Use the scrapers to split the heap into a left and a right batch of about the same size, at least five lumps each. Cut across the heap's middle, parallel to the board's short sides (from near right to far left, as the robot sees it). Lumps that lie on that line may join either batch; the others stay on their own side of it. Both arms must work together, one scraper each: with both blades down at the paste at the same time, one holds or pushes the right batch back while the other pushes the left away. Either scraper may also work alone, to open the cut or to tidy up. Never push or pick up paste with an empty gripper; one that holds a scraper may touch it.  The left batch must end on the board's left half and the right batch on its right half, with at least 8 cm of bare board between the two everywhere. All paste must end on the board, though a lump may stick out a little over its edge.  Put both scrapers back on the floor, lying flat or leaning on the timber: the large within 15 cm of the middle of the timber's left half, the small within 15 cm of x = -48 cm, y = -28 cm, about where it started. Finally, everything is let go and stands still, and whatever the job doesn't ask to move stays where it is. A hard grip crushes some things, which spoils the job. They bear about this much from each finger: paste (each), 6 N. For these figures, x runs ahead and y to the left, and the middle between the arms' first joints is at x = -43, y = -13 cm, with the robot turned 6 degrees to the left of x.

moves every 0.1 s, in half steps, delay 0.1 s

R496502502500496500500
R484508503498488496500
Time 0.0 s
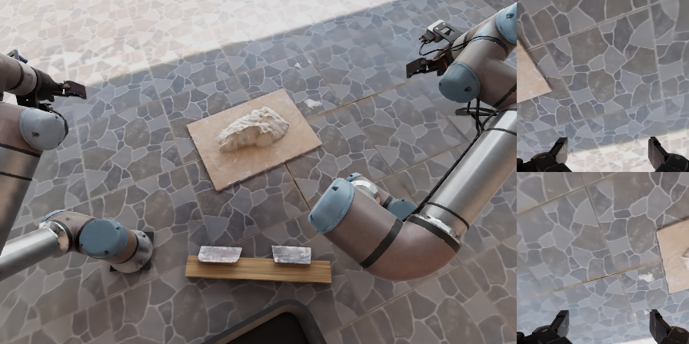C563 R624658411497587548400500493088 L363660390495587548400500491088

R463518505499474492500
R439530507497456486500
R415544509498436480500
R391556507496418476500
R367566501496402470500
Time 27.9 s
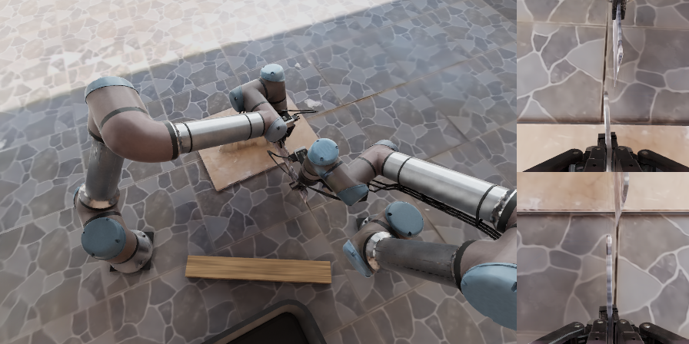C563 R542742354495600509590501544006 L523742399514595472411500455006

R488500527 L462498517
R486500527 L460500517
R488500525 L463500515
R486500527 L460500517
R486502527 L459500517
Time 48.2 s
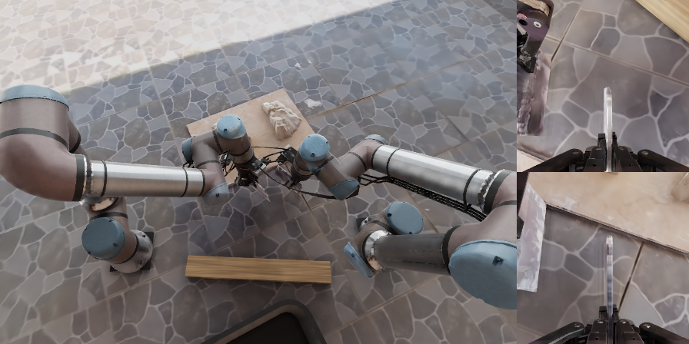C563 R536742358494599511569496572006 L498741355520597487432504427006

R506500450502482498494 L480498454504484500494
R506502450504482498494 L480498454504482500494
R505502458502486498494 L483500460504486500494
R503502458502486498494 L483500460504486500494
R503502458502486498494 L483500460504486500494
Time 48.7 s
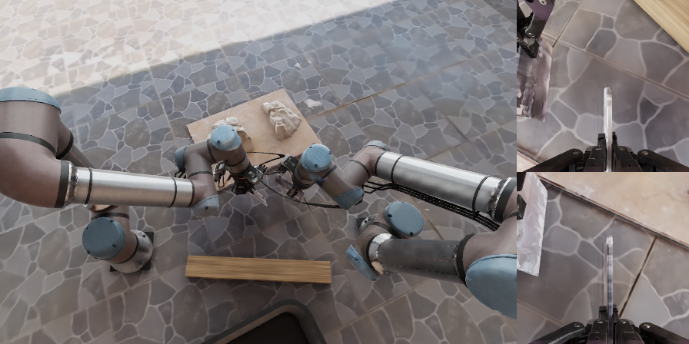C563 R537742351494599512563495578006 L495741348521597490438505422006

R504502456502484498494 L483500459504484500494
R504502452502484498494 L481500458504484500494
R504500452502484498494 L482500456504482500494
R504500450502484498494 L480500456504482500494
R504500450502484498494 L480500454504482500494
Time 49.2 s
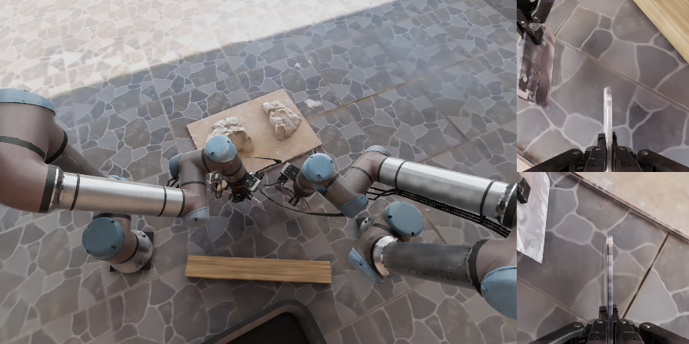C563 R537743344493599513556493582006 L492741342521598494444507417006

R503502458502486498494 L483500462502486500494
R505502458502486498494 L483500462502486500494
R505502458502484498494 L483500460502486500494
R506502456502484498494 L481500458504484500494
R504502454504484498494 L482500456504484500494
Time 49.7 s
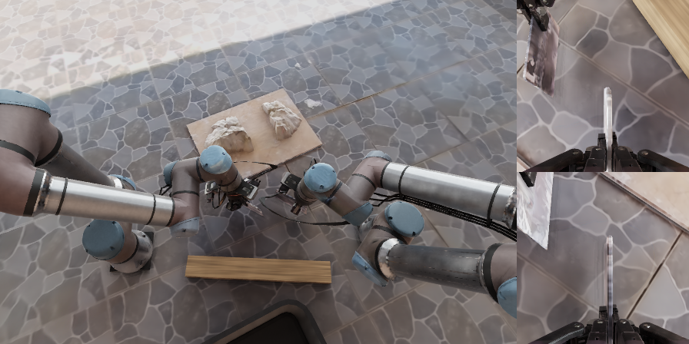C563 R538743337493599513550492586006 L490742336521598497451508413006

R504502452504484498494 L482500456504484500494
R504500450504484498494 L480500456504484500494
R504500450502484498494 L480500456504482500494
R503500458502486498494 L483500462504486500494
R503500458502486498494 L483500462504484500494
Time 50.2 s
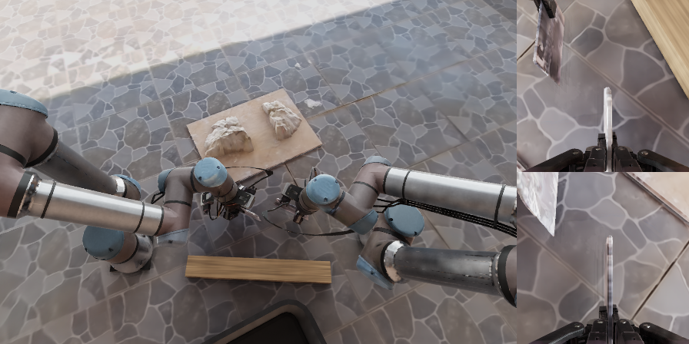C563 R539743330493599514542490590006 L487742329521598501459509409006

R503502458502484498494 L483500460504486500494
R504502456502484498494 L481502458504484500494
R506502452502484498494 L480502456504484500494
R506502452502484498494 L480502456504484500494
R506502450502484498494 L480502456504482500494
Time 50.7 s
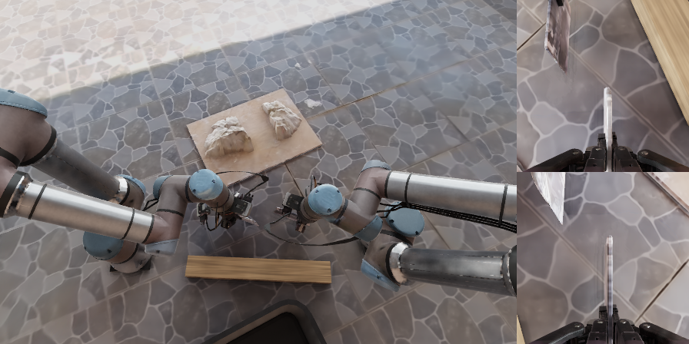C563 R539743323492599515535488593006 L484742323520598504466511407006

R504500450502484498494 L480500456502482500494
R503500458502486498494 L483500462502486500494
R503500458502486498494 L481500462502486500494
R503502458502486498494 L481500460502486500494
R504502456502484498494 L481502458504484502494
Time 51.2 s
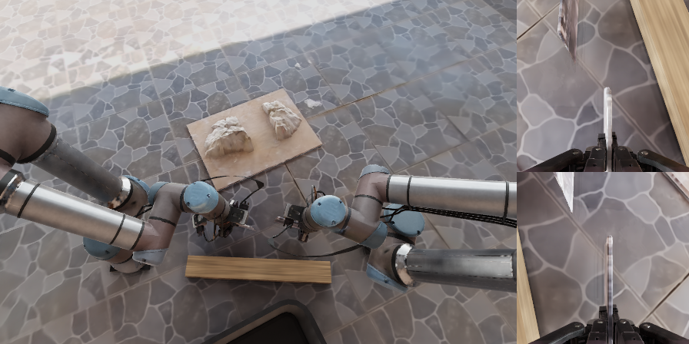C563 R540743317492598516527487595006 L481742317519598507474512404006

R504502454502484498494 L480502456504484502494
R506502452502482498494 L480502456504482502494
R506502450502482498494 L480502456504482500494
R506502450502482498494 L480500456504482500494
R505502458502486498494 L483500462504486500494
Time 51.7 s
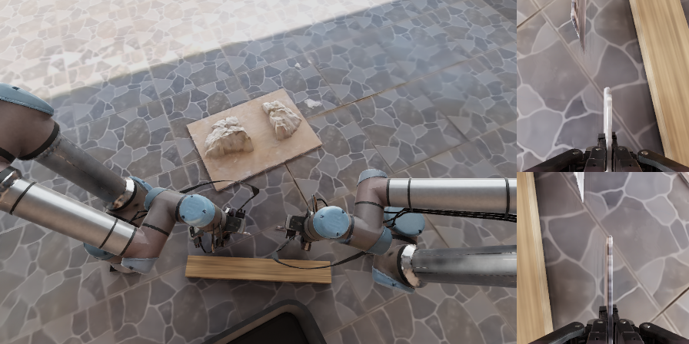C563 R541743310491598516519486597006 L478742311518598510482514403006

R503502458502486498494 L483500462504486500494
R503502458504488498494 L483502460504488500494
R502502456504486498494 L481502458504486500494
R502502454504486498494 L482504456504486500494
R500502452504486498494 L482504456504486500494
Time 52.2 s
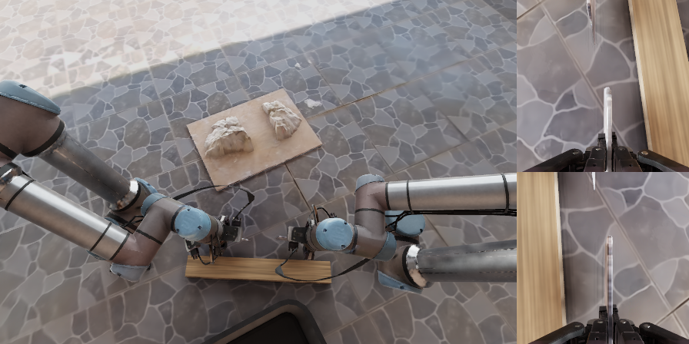C563 R542744303491598517511484598006 L476743305516598514489516402006

R500502452504486498494 L482504456506486500494
R499500460504488500494 L485502465504488500494
R499502462506490500494 L487504463506490500494
R497506460506492500494 L491506463508492499494
R497508458508494501494 L491510459508494499494
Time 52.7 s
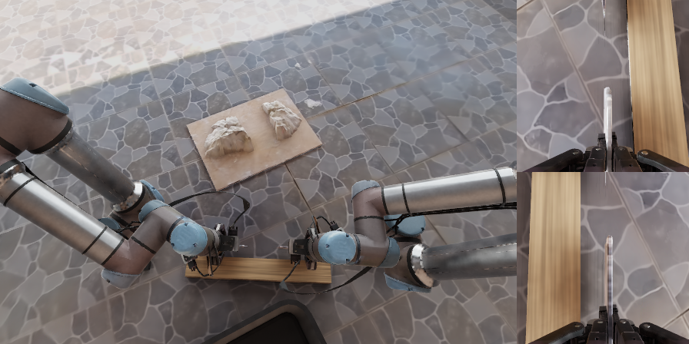C563 R542744297490598519505482598006 L474743299515597517495518402006

R497508462508496499494 L493510461508496499494
R497510462508498499494 L495514463510496499494
R497512464510498499494 L497516466510498501494
R496514472508500501494 L498516472508498501494
R496514478 L498514478
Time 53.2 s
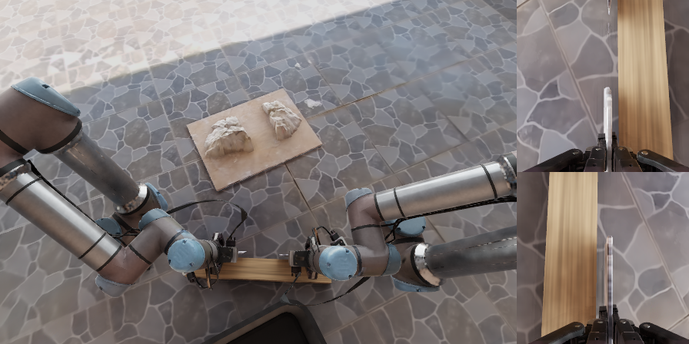C563 R542746291491597523503477597006 L473745293515596522497523403006

R495510486502500500529 L501510486502500500529
R497506492502500500529 L501506492500500500529
R496502496500500500529 L500502494500500498529
R496500498500500500529 L500502498500500498529
R496500498500500500515 L500500498500500500523
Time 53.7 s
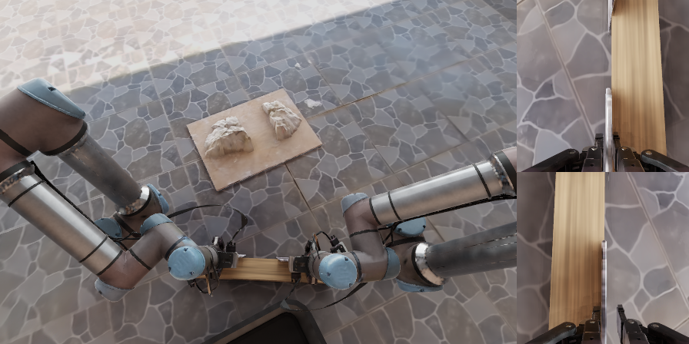C563 R542747289491597524503476597035 L473746291515596523497524403029

L500500500500500500506
hold
hold
hold
hold
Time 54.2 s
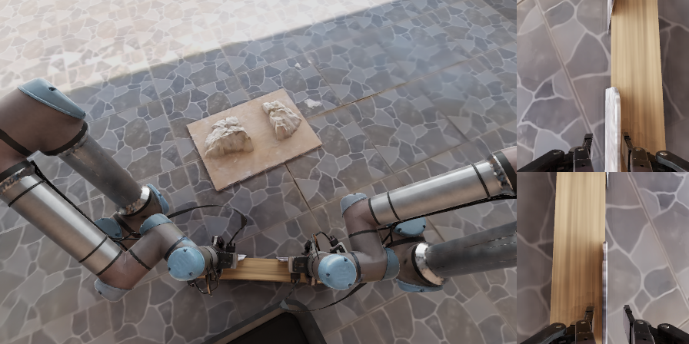C563 R542747289491597524503476597035 L473746291515596523497524403035

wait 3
R500488498500500500509 L500488498500500500509
R500476496500500500509 L500476494500500500509
R500466494500500500509 L501466492500500500509
R501458492500500500509 L501458490500500500509
R501454492 L499454490
R500462494 L499462492
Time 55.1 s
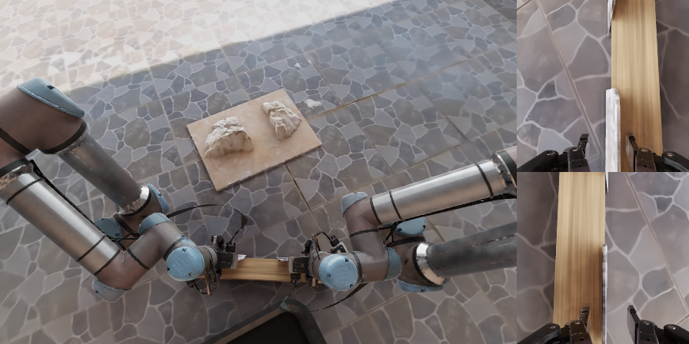C563 R542743288491597524503476597044 L473742291515596523497524403044

R500460494500500500509 L499462492500500498509
R501460492500500500509 L499460490500500498509
R501456492500500500509 L499458490500500498509
R501454490500500500509 L501454490500500500509
R501452490 L501452490
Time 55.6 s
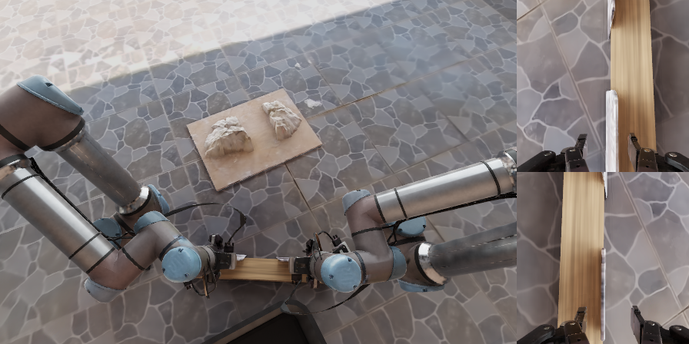C563 R542737287491597524503476597053 L473736289515596523497524403053

R501462492 L501462492
R500474496 L500474494
R502484498 L500484496
R502492500 L500492496
R502496500 L500496498
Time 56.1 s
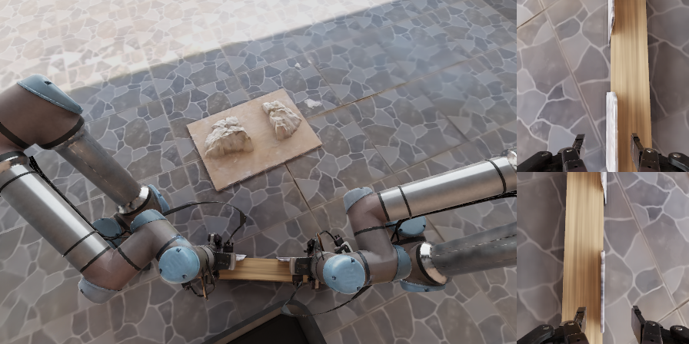C563 R542732286491597524503476597053 L473732289515596523497524403053

hold
hold
hold
hold
hold
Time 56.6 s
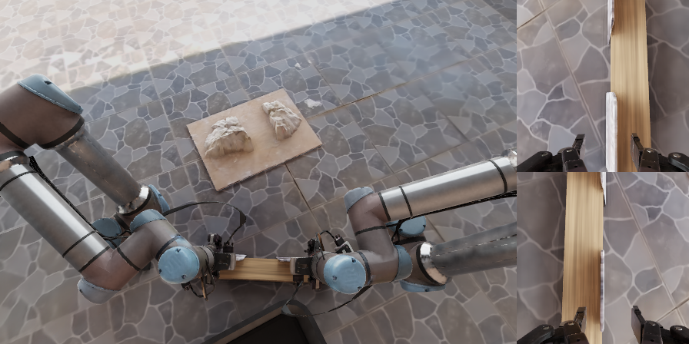C563 R542732286491597524503476597053 L473731288515596523497524403053

hold
hold
hold
hold
hold
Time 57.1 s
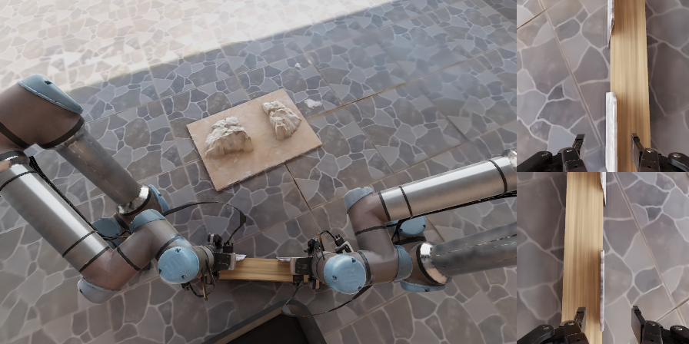C563 R542732286491597524503476597053 L473731288515596523497524403053

hold
hold
hold
hold
hold
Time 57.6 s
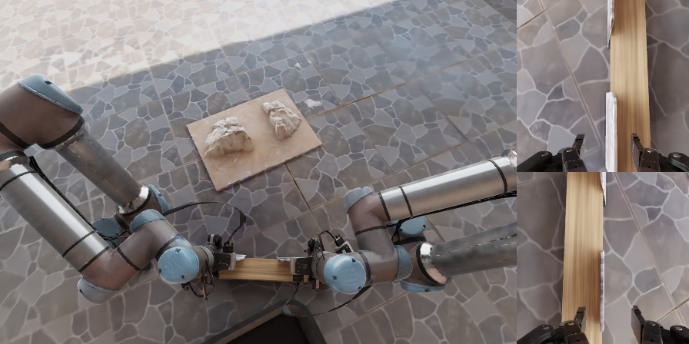C563 R542732286491597524503476597053 L473731288515596523497524403053

done
